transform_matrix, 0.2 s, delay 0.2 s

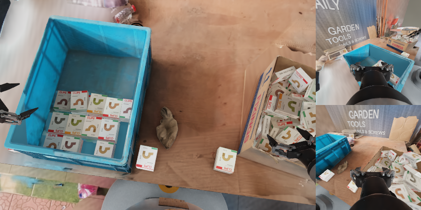R 360 -343 278, 71 27 -65, 33 -94 -3, 102. L 367 468 362, 65 -56 -51, -68 -73 -7, 102. Camera 82 34 1177, 34 4 -94, 11 -99 0
right matrix: 0.625 0.331 0.707 0.360 0.195 -0.943 0.269 -0.343 0.756 -0.030 -0.654 0.278; gripper: 0.102
left matrix: 0.330 -0.682 0.652 0.367 -0.394 -0.728 -0.561 0.468 0.858 -0.072 -0.509 0.362; gripper: 0.102

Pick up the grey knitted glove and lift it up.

right matrix: 0.635 0.331 0.698 0.371 0.201 -0.943 0.264 -0.318 0.746 -0.028 -0.666 0.282
left matrix: 0.334 -0.737 0.588 0.379 -0.471 -0.671 -0.573 0.447 0.817 -0.085 -0.571 0.355
